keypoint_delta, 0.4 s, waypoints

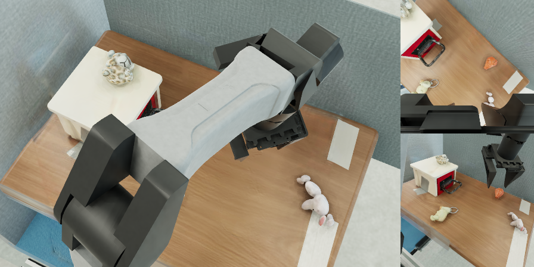R 93 708 347, -11 95 29, 94 1 33, 60. Camera 846, 0 88 47, 100 0 0

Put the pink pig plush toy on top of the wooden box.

R627558450489498472457500511
